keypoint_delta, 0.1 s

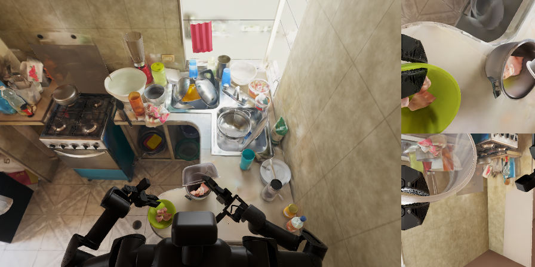R 4 1108 487, -73 -18 66, 15 -98 -9, 9. L -259 1323 426, 60 80 10, 42 -21 -89, 6. Camera 1411, -1 82 57, 100 1 0

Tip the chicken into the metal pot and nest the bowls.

R502479500502513502499530507 L500500500497501506502499495
